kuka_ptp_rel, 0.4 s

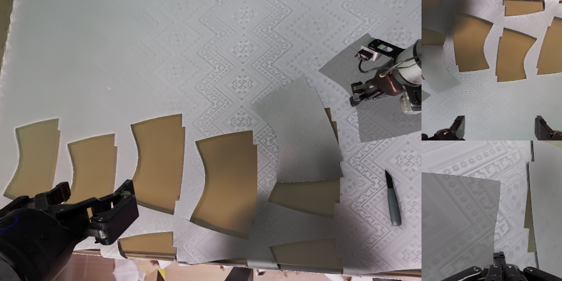R joints 95 -53 93 -128 -66 -4, 623 -28 18, -7 40 -91, -15 90 41, 0. L joints 73 -127 111 -101 -80 -16, 371 403 438, 49 3 -87, -4 100 1, 88. Camera 359 172 806, 20 21 -96, 4 -98 -21

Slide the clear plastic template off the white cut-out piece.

R: PTP_REL {A1 -1.20, A2 0.42, A3 -0.99, A4 1.10, A5 -0.07, A6 -1.32}
